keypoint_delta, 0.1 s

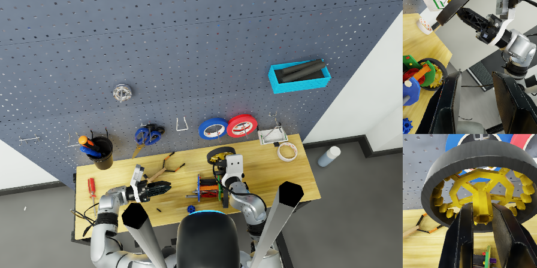R 77 904 341, -25 41 88, 97 17 19, 16. L -101 905 249, 98 0 22, 13 -81 -57, 29. Camera 1128, 1 90 43, 100 -1 0

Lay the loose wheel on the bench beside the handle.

R504508490477485491444482492 L515500503500495497499502502
